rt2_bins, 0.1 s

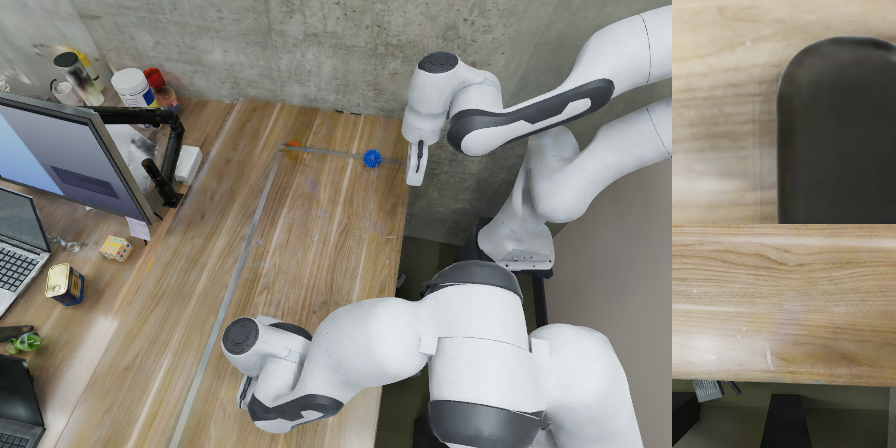R 323 -240 316, -1 0 -100, 2 -100 0, 78. L 589 250 60, -2 0 -100, -7 -100 0, 66. Camera 389 402 1016, 10 -53 -84, -98 -20 0

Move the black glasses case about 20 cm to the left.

0 128 128 128 128 128 128 1 128 125 129 128 128 129 0
